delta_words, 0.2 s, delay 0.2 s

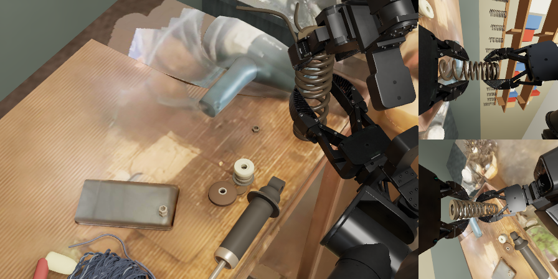R 168 708 737, -18 87 46, -94 -2 -33, 60. L 167 779 739, -52 -24 82, 84 2 54, 60. Camera 885, 0 78 63, 100 0 0

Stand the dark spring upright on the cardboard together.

R right 4 down 6 tipaway 1 tipright 1 close 41 L right 4 down 5 near 3 tipaway 1 ccw 1 close 41
